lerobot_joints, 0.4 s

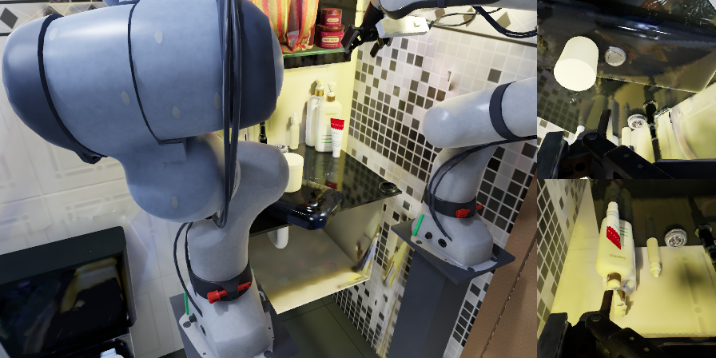R joints 4 -61 7 -158 1 127 10, 356 -248 584, 49 -1 -87, 2 100 0, 88. L joints -24 -60 5 -162 -5 123 26, 310 168 538, 29 -27 -92, 69 72 0, 88. Camera -545 455 836, 78 -37 -51, -42 -91 0
{"right_j1.pos": 3.8, "right_j2.pos": -61.2, "right_j3.pos": 7.2, "right_j4.pos": -158.4, "right_j5.pos": 1.5, "right_j6.pos": 126.8, "right_j7.pos": 9.6, "right_grip.pos": 100, "left_j1.pos": -24.0, "left_j2.pos": -60.3, "left_j3.pos": 5.4, "left_j4.pos": -161.6, "left_j5.pos": -5.4, "left_j6.pos": 123.5, "left_j7.pos": 25.6, "left_grip.pos": 100}

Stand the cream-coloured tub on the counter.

{"right_j1.pos": 3.8, "right_j2.pos": -61.2, "right_j3.pos": 7.2, "right_j4.pos": -158.4, "right_j5.pos": 1.5, "right_j6.pos": 126.8, "right_j7.pos": 9.6, "right_grip.pos": 100, "left_j1.pos": -24.1, "left_j2.pos": -59.8, "left_j3.pos": 5.4, "left_j4.pos": -161.0, "left_j5.pos": -6.7, "left_j6.pos": 123.6, "left_j7.pos": 27.2, "left_grip.pos": 100}
